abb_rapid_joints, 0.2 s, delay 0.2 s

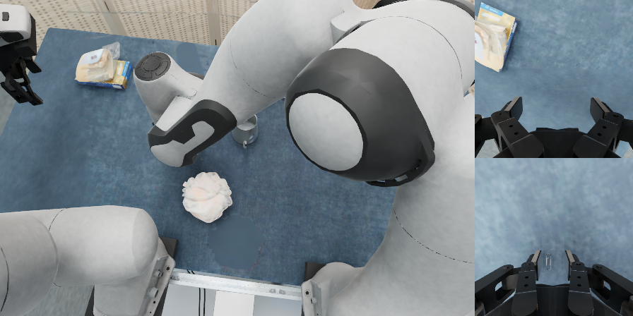R joints 29 31 25 -123 -24 150 42, 320 210 37, -1 1 -100, -27 -96 0, 30. L joints 13 -14 27 -147 9 134 53, 332 524 221, 0 0 -100, -91 -41 0, 85. Camera -1 -1 815, 36 6 -93, 16 -99 0
T_ROB_R: MoveAbsJ [28.5,31.2,24.9,-123.3,-24.3,149.7,41.9], vmax, fine, tool0;
T_ROB_R: g_MoveTo 29.9;
T_ROB_L: MoveAbsJ [13.3,-14.2,26.7,-146.8,8.9,133.7,53.3], vmax, fine, tool0;
T_ROB_L: g_MoveTo 84.9;

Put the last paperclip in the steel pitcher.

T_ROB_R: MoveAbsJ [30.5,32.4,23.7,-122.1,-25.3,149.6,43.9], vmax, fine, tool0;
T_ROB_R: g_MoveTo 29.6;
T_ROB_L: g_MoveTo 85.0;
